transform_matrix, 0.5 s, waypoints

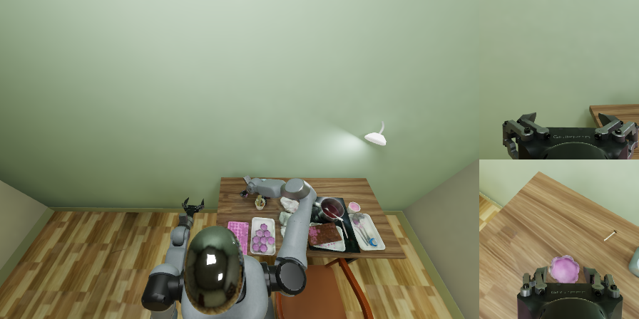R 631 -109 42, 37 21 -90, 50 -87 0, 61. L 543 228 168, 95 -14 -29, -15 -99 -1, 102. Camera -98 -64 1289, 65 -2 -76, -6 -100 -3
right matrix: 0.783 0.497 0.375 0.631 0.449 -0.868 0.212 -0.109 0.430 0.003 -0.903 0.042; gripper: 0.061
left matrix: 0.282 -0.147 0.948 0.543 -0.050 -0.989 -0.139 0.228 0.958 -0.008 -0.287 0.168; gripper: 0.102

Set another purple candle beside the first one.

right matrix: 0.827 0.420 0.374 0.577 0.381 -0.908 0.176 -0.109 0.414 -0.003 -0.910 0.092; gripper: 0.062
